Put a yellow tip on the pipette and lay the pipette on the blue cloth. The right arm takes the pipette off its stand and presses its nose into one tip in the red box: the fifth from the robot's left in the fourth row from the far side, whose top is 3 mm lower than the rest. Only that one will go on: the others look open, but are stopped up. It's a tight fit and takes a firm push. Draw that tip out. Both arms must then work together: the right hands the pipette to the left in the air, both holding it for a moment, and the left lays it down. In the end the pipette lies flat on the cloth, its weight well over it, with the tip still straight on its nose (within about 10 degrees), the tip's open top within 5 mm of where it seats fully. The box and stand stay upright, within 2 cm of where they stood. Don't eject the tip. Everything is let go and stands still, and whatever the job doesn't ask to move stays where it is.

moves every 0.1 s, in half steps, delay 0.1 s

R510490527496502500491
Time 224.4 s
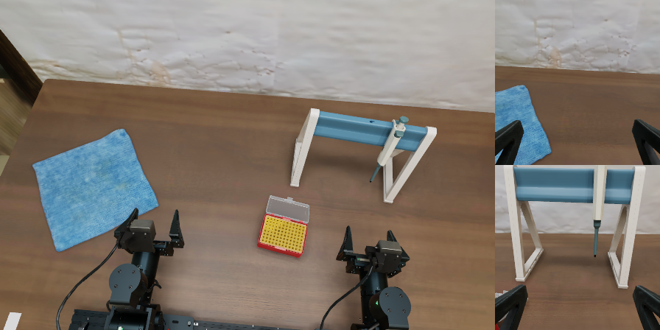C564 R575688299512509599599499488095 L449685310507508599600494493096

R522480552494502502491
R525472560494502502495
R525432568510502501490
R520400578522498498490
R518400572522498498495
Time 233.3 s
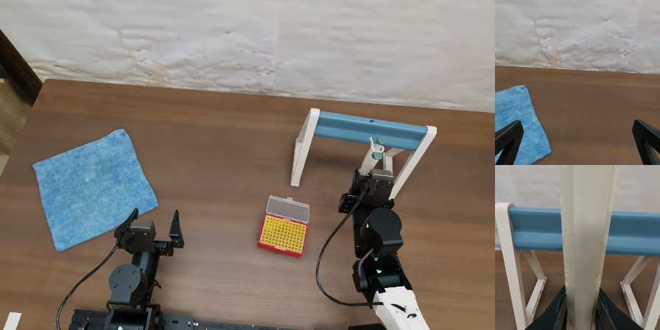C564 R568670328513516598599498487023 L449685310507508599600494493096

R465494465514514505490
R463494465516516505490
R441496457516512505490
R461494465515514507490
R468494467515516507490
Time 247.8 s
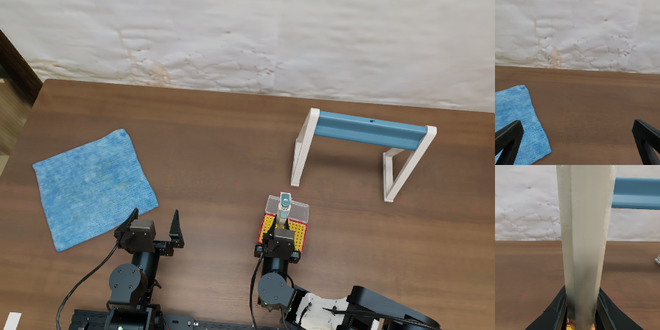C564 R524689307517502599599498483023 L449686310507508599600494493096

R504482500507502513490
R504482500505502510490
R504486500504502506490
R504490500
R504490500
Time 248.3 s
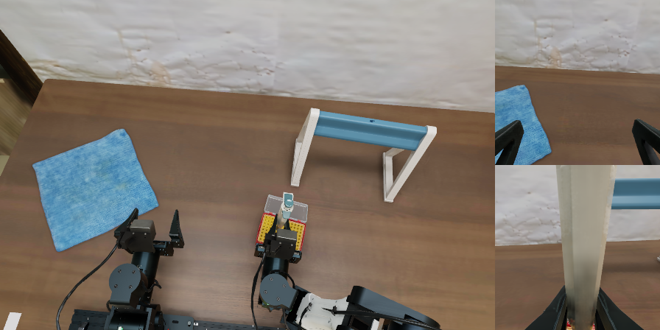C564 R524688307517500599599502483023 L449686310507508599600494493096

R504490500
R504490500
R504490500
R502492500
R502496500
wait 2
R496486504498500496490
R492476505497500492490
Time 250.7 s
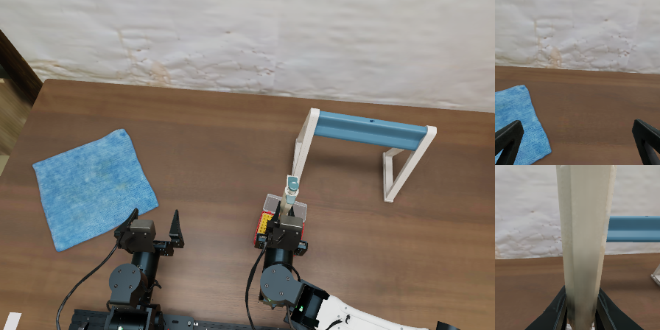C564 R524667307517501599599501483023 L449686310507508599600494493096

R494502504
R494500504
R494500506
R494498506
R494498506
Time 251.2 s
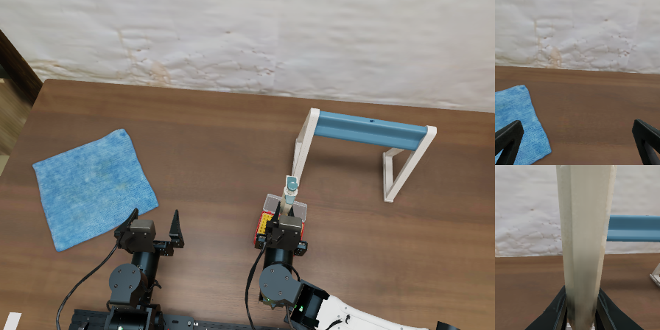C564 R524668307517502599599500483023 L449686310507508599600494493096

R494498504
R486494525500490498490 L523484510502516500495
R478490546500482498490 L547468520502530500495
R473486562500474498490 L566450529506544500492
R465484567500470496490 L578420530514550499494
R454484569502464496490 L582396530524554498492
R451484568502462496490 L586390529528556498495
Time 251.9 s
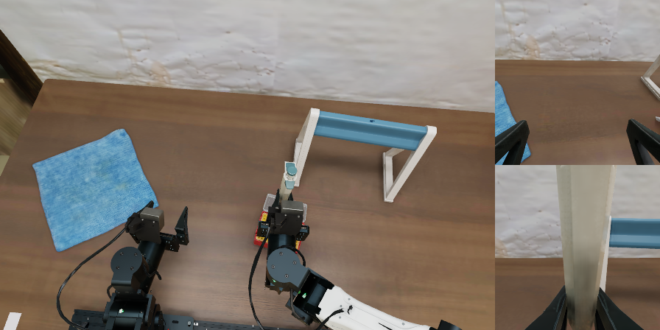C564 R523667316508502600600501492023 L457686314525517595597491476085

R451484568502462496490 L588394527528558498492
R449480566502460496490 L588400523526560498494
R449478566504460498490 L587404521524560498492
R451478566504460498490 L587404519524560498495
R451480566504460496490 L587408517522560500492
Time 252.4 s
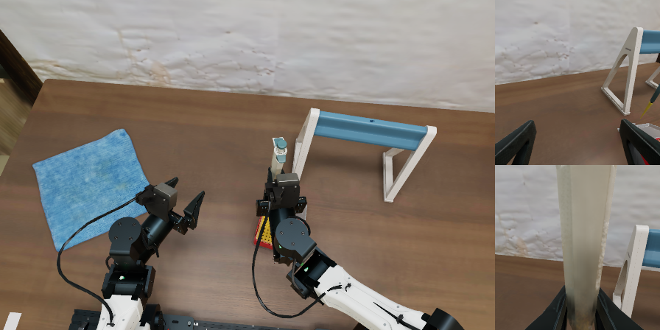C564 R518665329489503599599501511023 L471674322554511583584490447073

R451478564504462496490 L589416515520560500495
R461482543504470496490 L587416513520560500492
R468488524504478496490 L585422513518560499495
R477494508504486496490 L579432510516556499492
R485494509504492496490 L570440503514550499495
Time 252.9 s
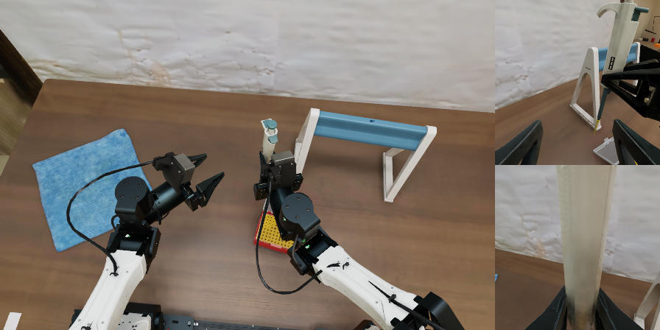C564 R513663337473502596596502527023 L486662329579506561561492421061

R491494509 L560450499512544499500
R493494511 L541464493510530499500
R495494512 L533470495510526501495
R497494512 L528476496508522501495
R497492512 L530474500508522501500
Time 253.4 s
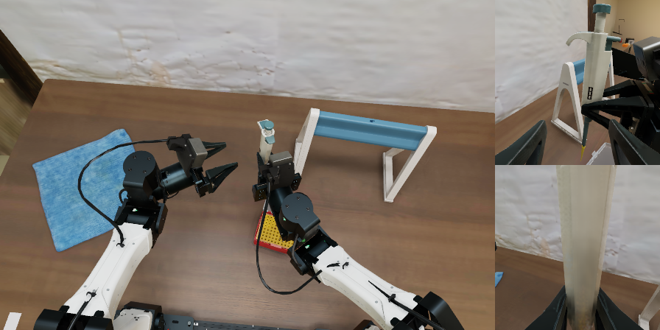C564 R512664337471502596596501529023 L495655331590503544544494410054

R497492512 L528478500506520500500
R497492512 L524480498504518500500
R497492512 L522482498504518500500
R497492512 L522482498504516500500
R497492512 L522486498502516500500
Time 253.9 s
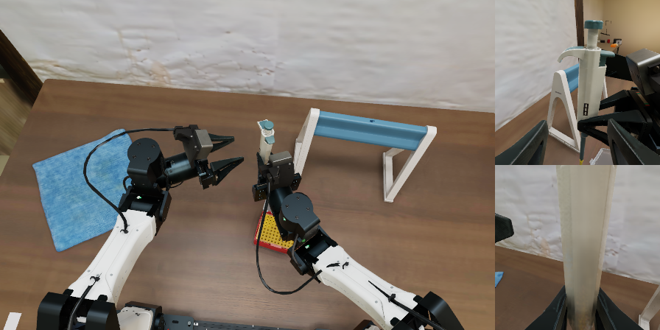C564 R512664337470502595596501530023 L498652333593501536536496407053

R497490510 L516490497502512500500
R498488506 L512492497502510500500
R500488502 L508494495502506500500
R500492502 L508494497502506500500
R500494502 L506494496
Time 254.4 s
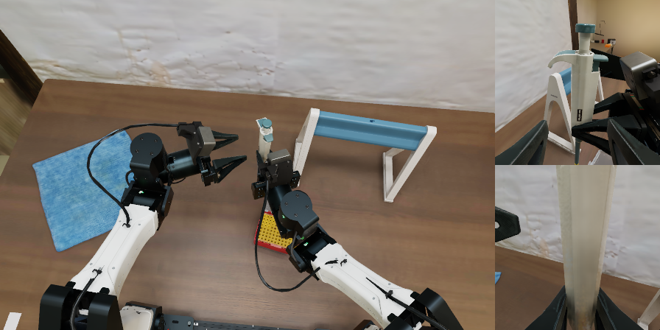C564 R512663338470502596596499530023 L500651333595501532532497405053

R500494502 L506494496
R500494502 L506494496
R500494502 L506494496
R500496502 L506494496
L506494498
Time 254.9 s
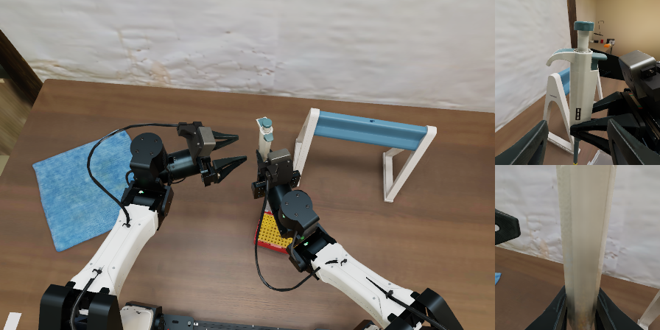C564 R512663338470501596596499530023 L500651333595501531531497405053

L504496498
hold
hold
hold
L524496506504500502500
L539494509508500503500
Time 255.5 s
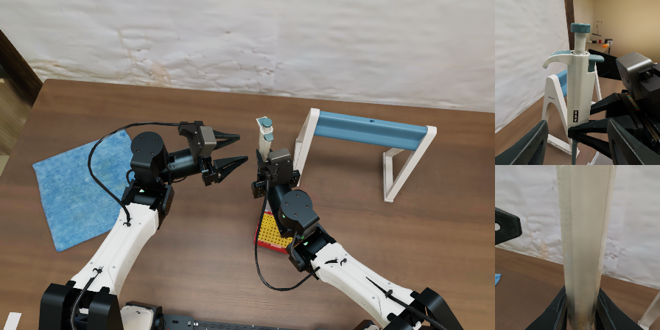C564 R511663339470501596596500530023 L501650332596501530530498404053

L543496511508498503500
L535502517506494502500
L526504522502492502500
L522500522502492502500
L515500519502492502500
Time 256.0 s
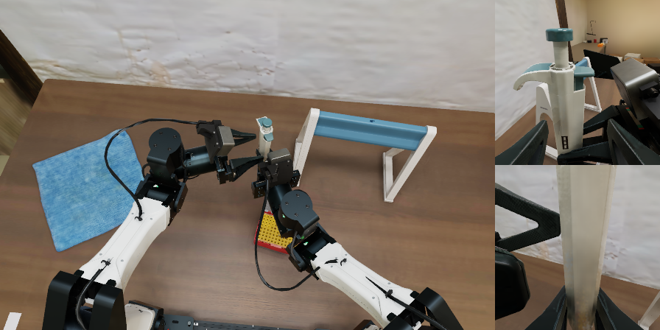C564 R511663339470501596596500530023 L510649333597501526526502403053

L511502517500492502500
L511506517498492502500
L515506517496492502500
L515506517496492502500
L513506517498494502500
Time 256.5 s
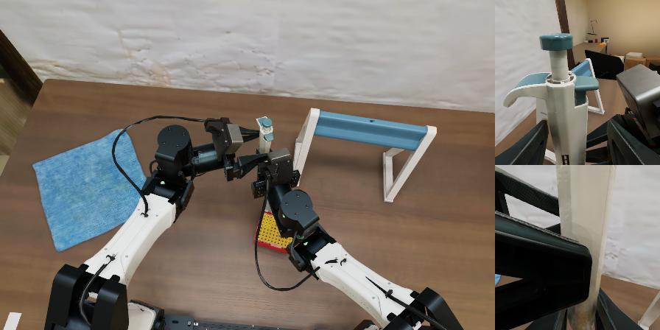C564 R511663339470501596596500530023 L513649334596501526526504404053

L505506514498494500500
L501506514498494500500
L497504510498494500460
L497502510498494500460
L498502506498496500466
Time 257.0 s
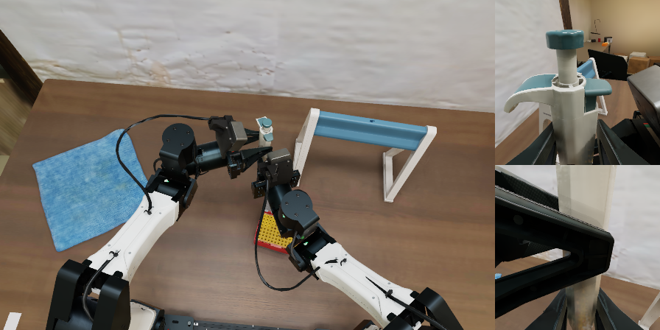C564 R511662339470501595595500530023 L514649336596501529529504404033

L500502500498500500470
L500502500498500500470
L500502500498500500470
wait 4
R500500498500500500524
R500500498500500500524
R500500498498500500521
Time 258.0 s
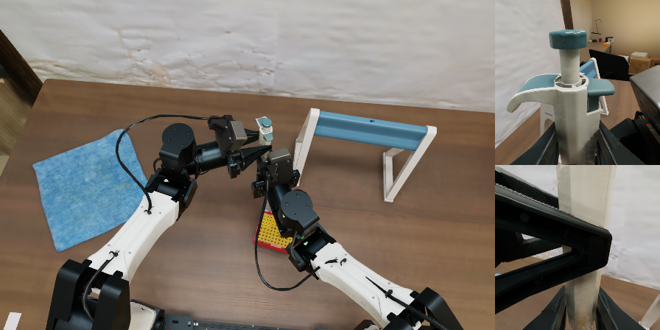C564 R511662339470500595595500530035 L514649336596501529529504404031

hold
R500504498
R500504498
R500504498
R500504498
R500504498
R508504475
R516504451
R524506430
R525510418
R520516423 L472510502495498512490
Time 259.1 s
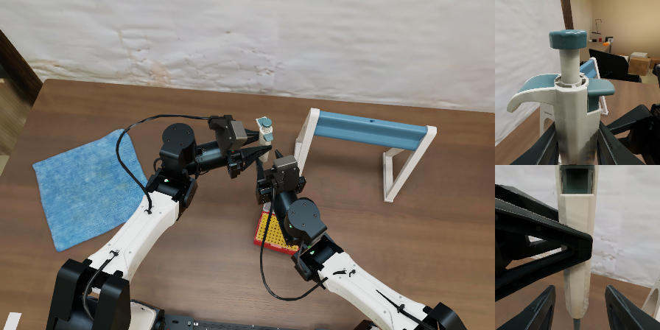C564 R514660332470498595595500530046 L514650336596502529529503404031

R519524433494502496500 L443522506492498523490
R518530445492504495500 L427524506492500529490
R513532465492504493500 L411514507494498532490
R510530481490502493500 L410516497493502534490
R507530490490502493500 L417522487491506535490
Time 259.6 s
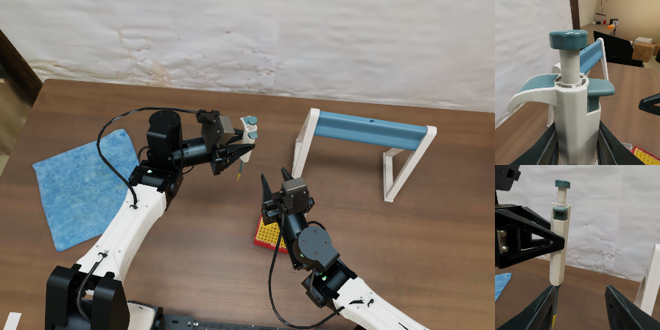C564 R517658322470496595595501530046 L504654340593517531532500405031

R505530490492502493500 L415532483489506535490
R505526490492502495500 L415542483485508537490
R503524490494500496500 L419556484479508534490
R503524490494500496500 L417560483477508534490
R503524490494500496500 L415556479477506536490
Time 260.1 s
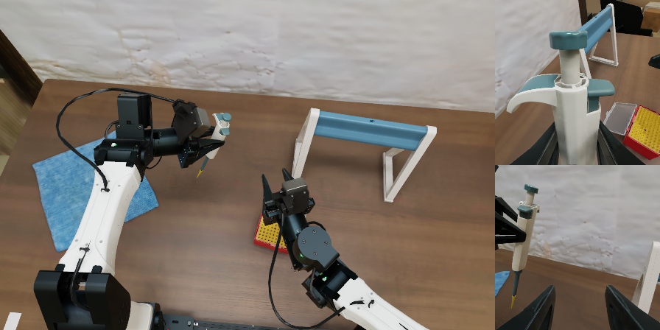C564 R517659322471498596596501529046 L487657342587537531532503405031

R503524490494500496500 L415550479479506536490
R503522490494500496500 L413548481481504537490
R501522490494500496500 L411552479479504536490
R501520492494500496500 L409554479479504536490
R501516492 L409554481477504536490
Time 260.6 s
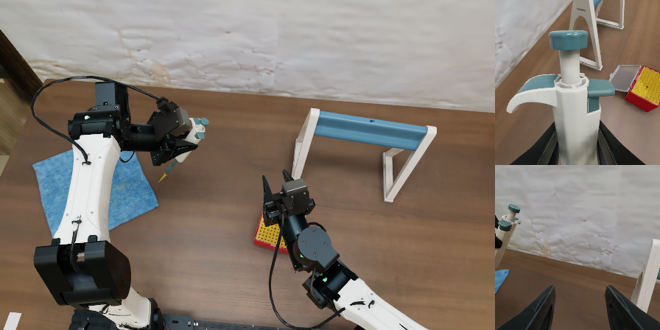C564 R517660322471499596596500529046 L471664344577558527531502405031

R501516492 L411554481477504534490
R501514492 L413554479477504534490
R501514492 L413556479477504534490
R499516492 L413558479477504534490
R499514492 L415556481479504532490
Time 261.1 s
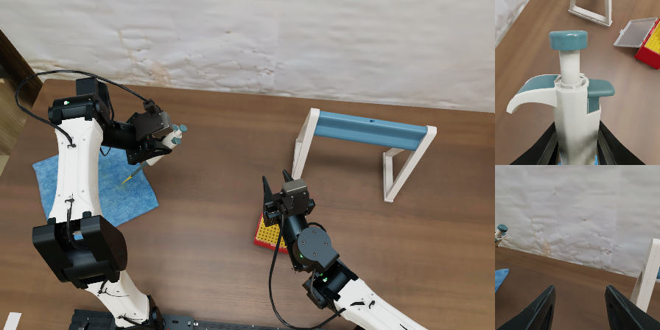C564 R517660322471499596596500529046 L454673346562575522531502405031

R498514494 L415560481479502532490
R500514494 L415560481479502532490
R500514494 L417560483480502530490
R500514494 L417562485482502531490
R500514494 L417564483482502531490
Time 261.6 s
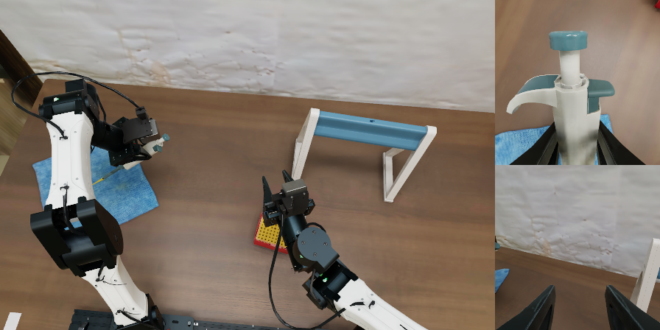C564 R517660321471499596596500529046 L439684347545588516531501405031

R500514494 L417566485482502531490
R500514494 L435550485484502523490
R500510496 L435554487484502523490
R500504498 L431556489484502525490
L421562490484502529490
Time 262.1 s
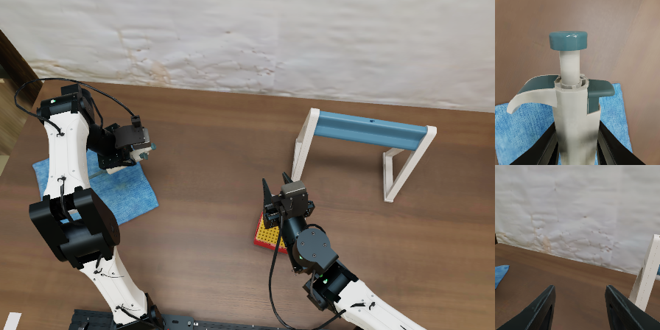C564 R517662321471501596596499529046 L427694347530595510530501405031

L433554487484500523490
L431554487486500523490
L429554486486500525490
L421566486482502527490
L433562481480502521490
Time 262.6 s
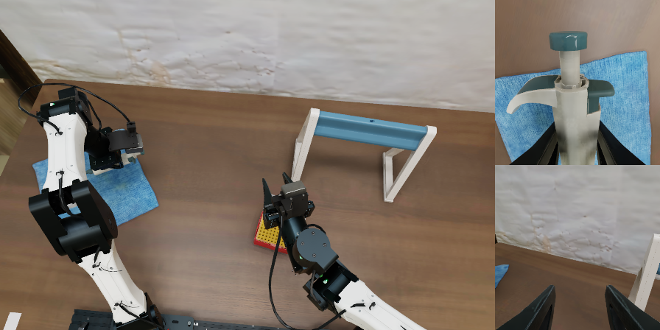C564 R517662321471501596596499529046 L415702349514599508530503405031

L439572479480500521490
L443572480484500519490
L449570480484500519490
L462578477485500511490
L474574476485500507490
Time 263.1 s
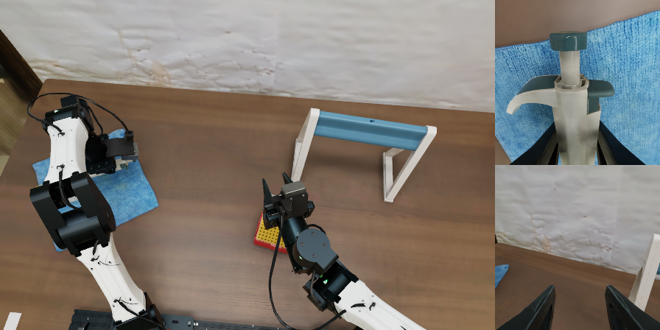C564 R517662321471501596596499529046 L406714350502600503530503405031

L484566473488502503490
L488556475490502501490
L490548475490500499490
L492542475488500499490
L492540473488500499490
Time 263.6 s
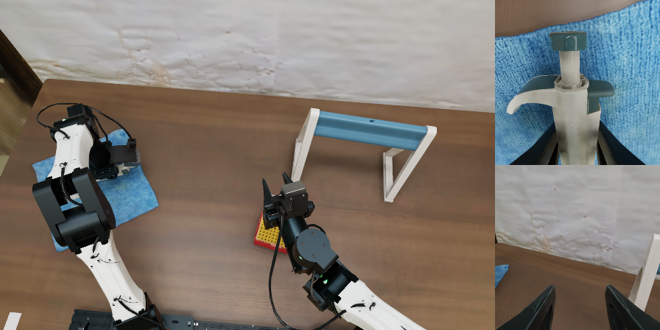C564 R517662321471501596596499529046 L404722351499600503530503405031

L492540469486500499490
L495540465486500497490
L495540467486500497490
L497536466486500497490
L495530467486500497490
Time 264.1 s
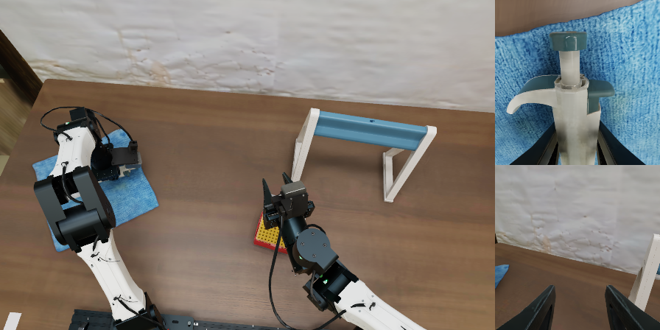C564 R517662321471501596596499529046 L404726351499600504530504405031

L497524466486500497490
L497522466486500497490
L497520466486500497490
L497520464484500497490
L497520464484500497490
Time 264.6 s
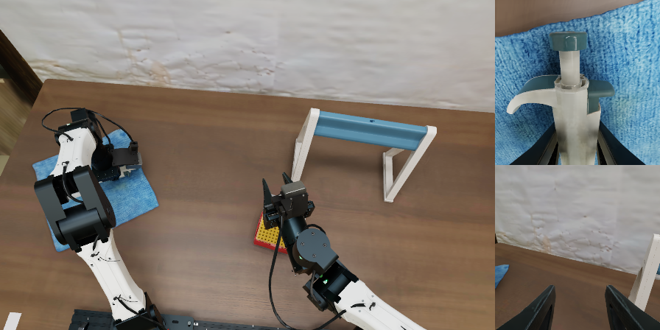C564 R517662321471501596596499529046 L404727351498600504530504405031

L497520464484500497490
L497520464484500497490
L497520464484500497490
L497520464484500497490
L497518466486500497490
L500512472488500497490
L504508478490500497490
L504508480492500497490
L504508480492500497490
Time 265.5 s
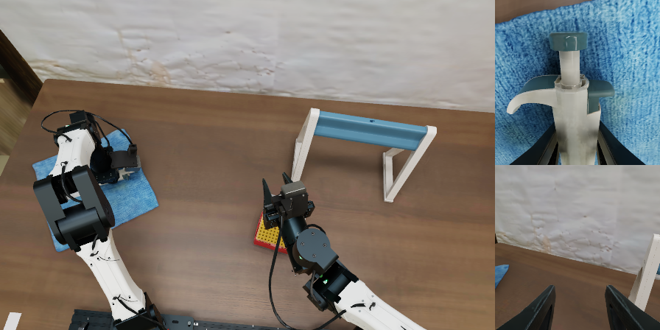C564 R517662321471501596596499529046 L403728349499600501529502404031

L503508482492500497490
L503508482492500497490
L503508482492500497490
L503508482492500497490
L503508482492500497490
L503508484494498498490
L505508484494498498490
L505508486494498498490
L505508486494498498490
L505508486494498498490
L505508486494498498490
L505508486494498498490
L505508486494500498490
L505508486
L505506488
L505506488
L505506488
L505506488494500498525
L505506488494500498525
L503506488496500498522
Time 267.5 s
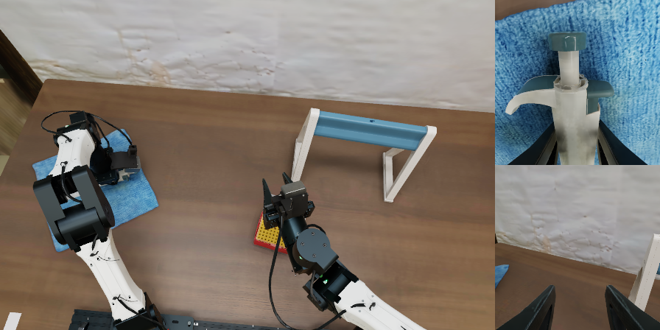C564 R517662321471501596596499529046 L403729348499600499529499404043

L500502502
L500502504
L500502504
L498502504
L498502504
L500502504
L498466504
L498432504
L500398504
L497370514506500502500
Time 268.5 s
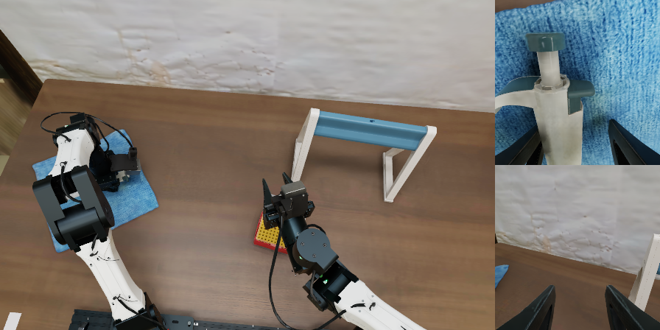C564 R517662321471501596596499529046 L404727345501600493530493405055

L494388524512500505500
L494418522514500505500
L499448516512500505500
L496454520516500505500
L492454527517500507500
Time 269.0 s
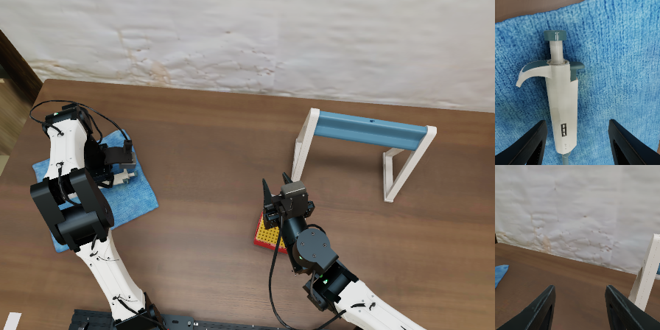C564 R517662321471501596596499529046 L404718343503599489530489405055

L492456531519500508500
L492456531519500508500
L491456533521500508500
L491456533521500508500
L491456533519500508500
L491456533521500508500
L491456533521500508500
L491456533521500508500
L500500500500500500500
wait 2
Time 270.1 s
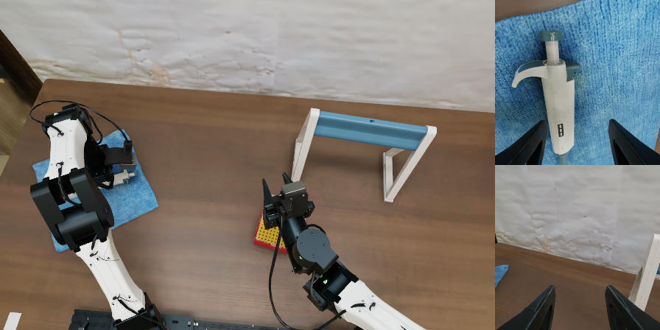C564 R517662321471501596596499529046 L404718343503599488530488405055

L498496506
L497496510
L497496510
L497496510
L497496510
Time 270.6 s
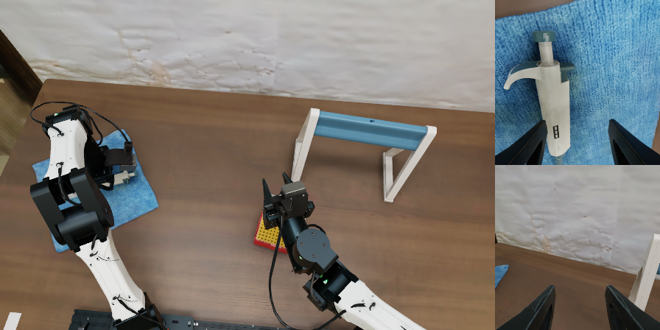C564 R517662321471501596596499529046 L405718342504599487530486405055

L497496510
L497496510
L497496510
L497496510
L497496508
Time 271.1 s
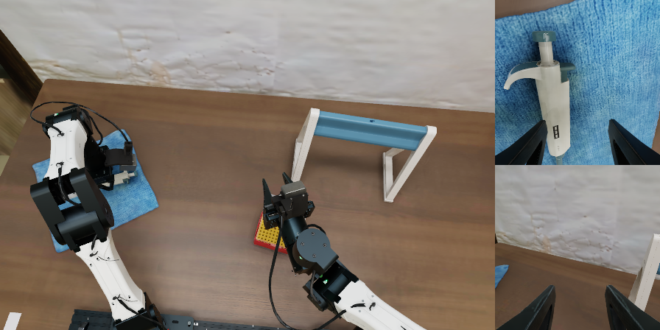C564 R517662321471501596596499529046 L405718342504599487530486405055

L497496508
L497496508
L497496510
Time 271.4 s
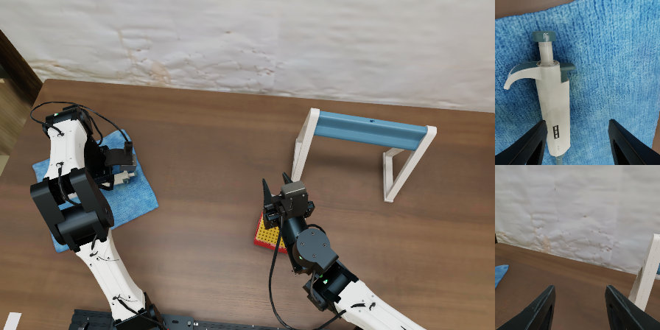C564 R517662321471501596596499529046 L405718342504599487530486405055

done
